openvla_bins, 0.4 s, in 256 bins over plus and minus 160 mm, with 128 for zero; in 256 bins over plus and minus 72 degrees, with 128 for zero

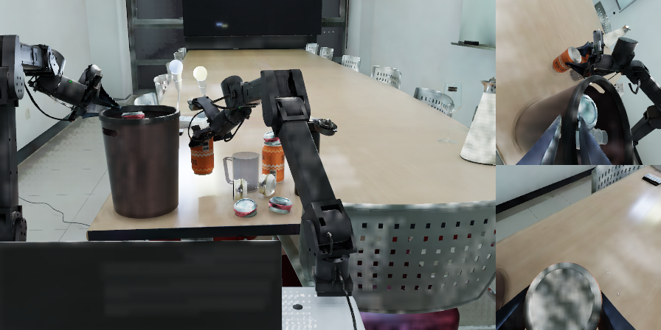R -133 -65 1472, -63 45 64, 62 -21 76, 59. L -338 -139 1308, 81 33 49, 59 -55 -59, 19. Camera 488, -1 -96 -29

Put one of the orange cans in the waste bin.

128 128 128 128 128 128 149 128 128 128 128 128 128 42
